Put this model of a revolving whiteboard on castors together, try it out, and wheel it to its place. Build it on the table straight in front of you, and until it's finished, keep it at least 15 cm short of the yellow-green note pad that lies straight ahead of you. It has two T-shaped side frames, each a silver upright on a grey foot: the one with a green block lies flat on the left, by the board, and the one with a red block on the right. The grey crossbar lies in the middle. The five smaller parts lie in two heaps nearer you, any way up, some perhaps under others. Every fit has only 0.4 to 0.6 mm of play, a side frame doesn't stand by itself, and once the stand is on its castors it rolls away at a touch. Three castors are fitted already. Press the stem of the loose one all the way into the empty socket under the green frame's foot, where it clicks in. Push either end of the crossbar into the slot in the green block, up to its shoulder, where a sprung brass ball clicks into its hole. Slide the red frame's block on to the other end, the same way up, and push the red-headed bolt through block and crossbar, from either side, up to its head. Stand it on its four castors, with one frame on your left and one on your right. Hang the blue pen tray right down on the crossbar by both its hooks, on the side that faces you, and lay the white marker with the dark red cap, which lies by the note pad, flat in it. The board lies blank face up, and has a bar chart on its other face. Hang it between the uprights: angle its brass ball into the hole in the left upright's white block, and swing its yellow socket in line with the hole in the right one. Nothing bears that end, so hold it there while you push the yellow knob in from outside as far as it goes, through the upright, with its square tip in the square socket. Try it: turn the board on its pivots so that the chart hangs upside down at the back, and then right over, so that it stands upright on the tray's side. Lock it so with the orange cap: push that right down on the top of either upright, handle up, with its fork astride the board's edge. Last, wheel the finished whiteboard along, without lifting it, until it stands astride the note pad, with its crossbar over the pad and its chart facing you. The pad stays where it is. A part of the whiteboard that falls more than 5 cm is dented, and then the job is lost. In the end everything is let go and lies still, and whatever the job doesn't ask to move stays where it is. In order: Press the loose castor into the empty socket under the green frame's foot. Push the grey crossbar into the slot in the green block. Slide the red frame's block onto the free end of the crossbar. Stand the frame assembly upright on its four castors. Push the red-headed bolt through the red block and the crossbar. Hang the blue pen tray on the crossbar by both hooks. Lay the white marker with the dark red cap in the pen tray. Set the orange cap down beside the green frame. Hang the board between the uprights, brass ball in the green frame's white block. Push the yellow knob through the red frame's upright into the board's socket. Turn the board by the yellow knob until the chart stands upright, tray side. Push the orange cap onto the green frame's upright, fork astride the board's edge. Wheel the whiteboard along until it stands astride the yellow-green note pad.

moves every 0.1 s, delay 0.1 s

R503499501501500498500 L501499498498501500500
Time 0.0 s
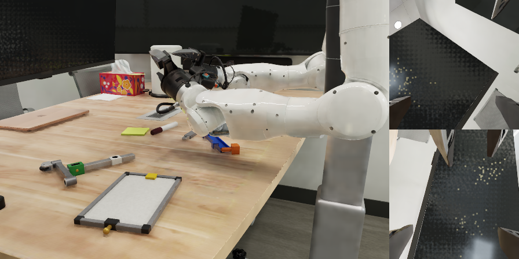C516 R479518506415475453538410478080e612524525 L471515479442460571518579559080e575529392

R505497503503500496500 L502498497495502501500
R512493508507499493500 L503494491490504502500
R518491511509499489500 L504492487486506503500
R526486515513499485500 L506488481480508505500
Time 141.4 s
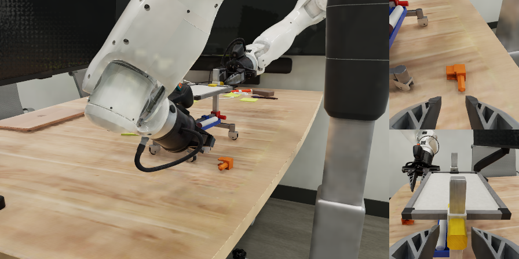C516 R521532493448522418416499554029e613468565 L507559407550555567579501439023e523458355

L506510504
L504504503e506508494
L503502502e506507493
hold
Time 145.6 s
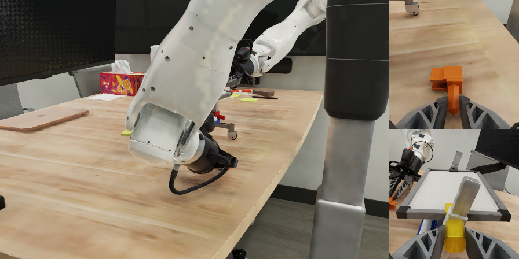C516 R518532492440521423424454547018e614469565 L516569419548554569582500443010e524468355

R503500500520500533490
R502500500520500533490
R503500499519500532490
R503500499519500533490e503516497
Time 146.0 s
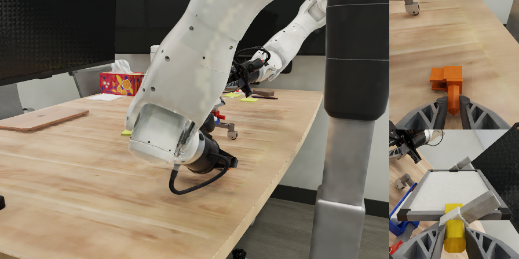C516 R519532493431511428460412524018e616473565 L516569419548554569582500443010e524468355

R502501498517500529490e501515497
R503504498514500523490
R503502498509500515490
R501500499505500509490
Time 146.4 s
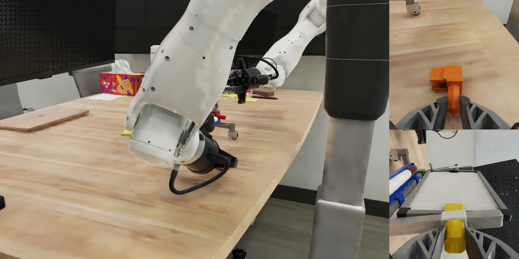C516 R519532492429502430494400503018e616477564 L516569419548554569582500443010e524468355

R501500499503500505490
hold
hold
hold
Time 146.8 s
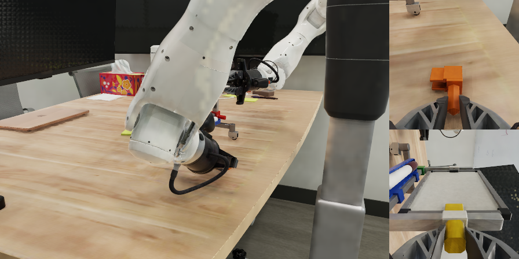C516 R519532492429501430499400500018e616477564 L516569419548554569582500443010e524468355

hold
R500500500497500495490
R500500500494500490490
R500500501488500481490
R500500502483500472490
R500500502481500468490
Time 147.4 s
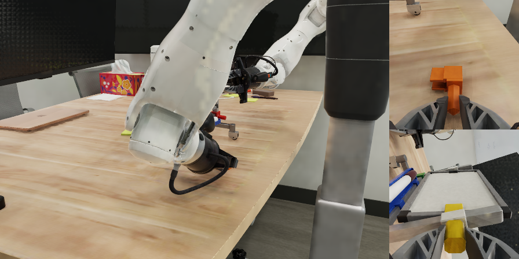C516 R519532492430508429470406519018e617475564 L516569419548554569582500443010e524468355

R500499503480500467490
R501499503480500467490
R500499502480500467490
R500500502479500466490
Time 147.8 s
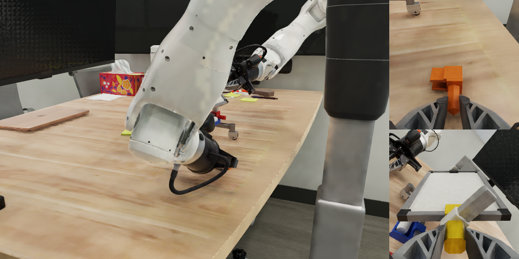C516 R519532492437519424430444544018e617472565 L516569419548554569582500443010e524468355

R499500502479500466490e495499500
R499500502480500467490e493502500
R500501501479500466490
R500501500479500466490
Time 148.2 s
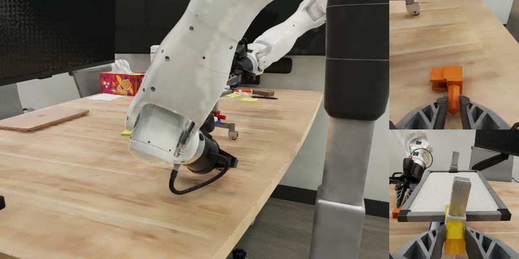C516 R519532492449523417415503553018e614471565 L516569419548554569582500443010e524468355

R499501500479500467490
R499501500479500467490
R499501500479499466490
R499501500479499466490
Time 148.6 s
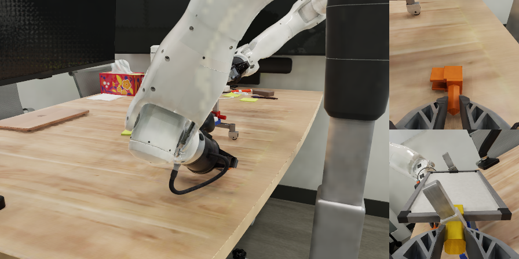C516 R519532492460519410432559543018e607473564 L516569419548554569582500443010e524468355

R499501499478500466490e486516495
R500501498478500466490e488518494
R501502498478500466490
R500501498481500471490
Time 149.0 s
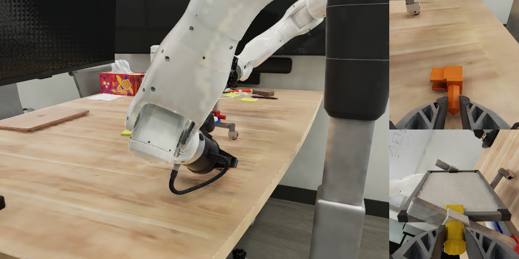C516 R519532492467508406474595517018e602478562 L516569419548554569582500443010e524468355

R500501499483500475490
R500501499488500483490
R500501499493500490490
R500500499497500495490
